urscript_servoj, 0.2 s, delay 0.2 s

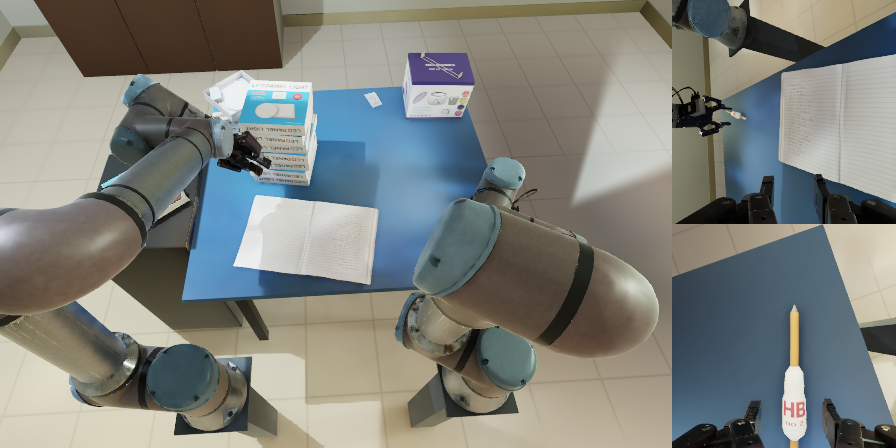R joints 58 -99 144 -136 -90 -101, 332 -354 44, 0 0 -100, -94 35 0, 52. L joints 82 -84 109 -112 -138 4, 476 174 245, -13 -73 -67, 11 66 -74, 35. Camera -161 21 974, 53 -2 -85, -6 -100 -1
servoj([1.0200, -1.7244, 2.5212, -2.3662, -1.5793, -1.7549]) # right
rq_move(103) # right
servoj([1.4363, -1.4671, 1.9035, -1.9485, -2.4055, 0.0781]) # left
rq_move(153) # left

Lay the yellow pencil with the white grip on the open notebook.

servoj([1.0248, -1.6993, 2.5372, -2.4082, -1.5789, -1.7502]) # right
rq_move(134) # right
rq_move(154) # left
